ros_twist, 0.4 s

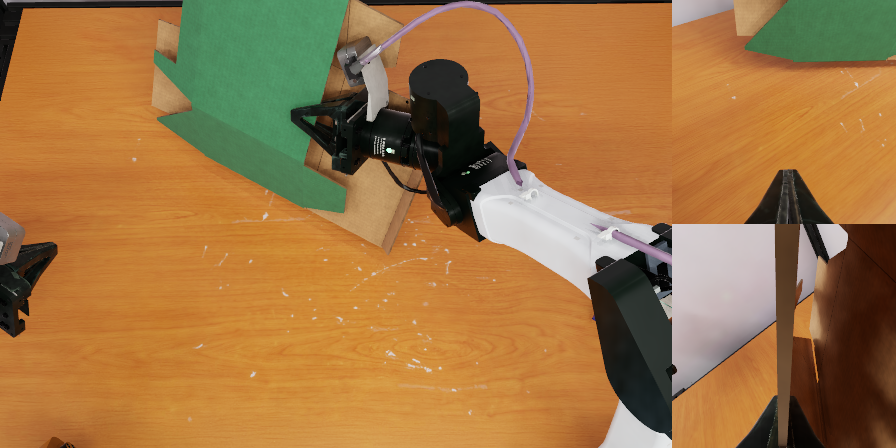R 410 47 201, 37 91 -20, 76 -42 -50, 3. L 259 339 155, 72 -48 -50, -55 -84 1, 0. Camera -7 -6 850, 40 2 -92, 0 -100 -2

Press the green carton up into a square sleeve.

right_twist: {linear: {x: -0.045, y: -0.097, z: -0.015}, angular: {x: -0.17, y: -0.48, z: 0.48}}
right_gripper: {position: 0.000}
left_twist: {linear: {x: 0.000, y: 0.000, z: 0.000}, angular: {x: 0.00, y: 0.00, z: 0.00}}
left_gripper: {position: 0.000}
